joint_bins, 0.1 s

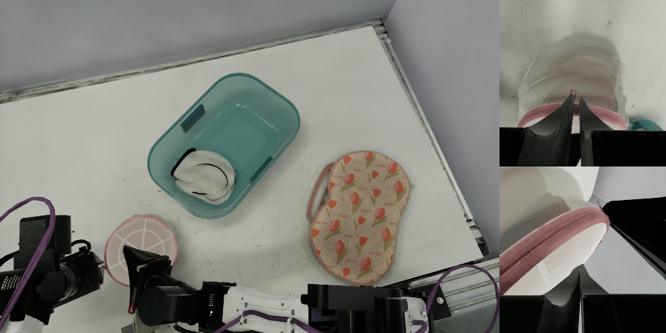R joints 74 124 73 28 18 -105, 252 224 107, 55 74 -39, -9 52 85, 0. L joints -7 75 54 -63 -13 -105, 237 286 110, 14 23 -96, 97 15 17, 9. Camera 141 -3 792, 32 -8 -94, -25 -97 0

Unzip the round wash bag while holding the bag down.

128 128 128 128 128 128 0 127 126 127 128 128 124 0
